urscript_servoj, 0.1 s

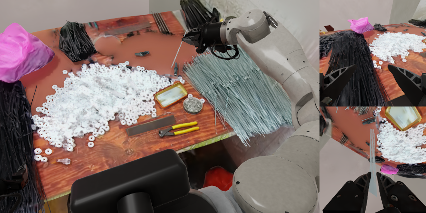R joints -23 -22 28 -72 -133 -16 -45, 600 -344 292, 69 49 -52, -68 70 -24, 16. L joints 116 -81 -124 -134 7 49 -50, 359 312 156, 79 -19 -58, -25 -97 -2, 82. Camera -14 7 846, 52 -23 -82, -34 -94 4
servoj([-0.4000, -0.3832, 0.4802, -1.2484, -2.3172, -0.2807, -0.7864]) # right
rq_move(205) # right
servoj([2.0237, -1.4114, -2.1681, -2.3339, 0.1182, 0.8597, -0.8801]) # left
rq_move(0) # left

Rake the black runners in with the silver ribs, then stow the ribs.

servoj([-0.4135, -0.4268, 0.5115, -1.3679, -2.2373, -0.4474, -0.5298]) # right
rq_move(255) # right
